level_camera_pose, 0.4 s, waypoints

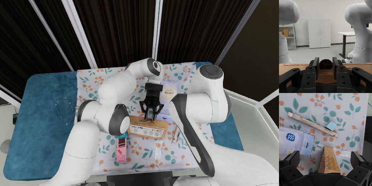R 216 772 293, 1 100 -4, 6 -4 -100, 85. L 42 850 302, -16 1 -99, -99 0 16, 23. Camera 1080, -1 89 46, 100 1 0
R554693323501600496506496400085 L510713325484501401401500516023

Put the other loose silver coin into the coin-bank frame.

L510710325483500401401500517040
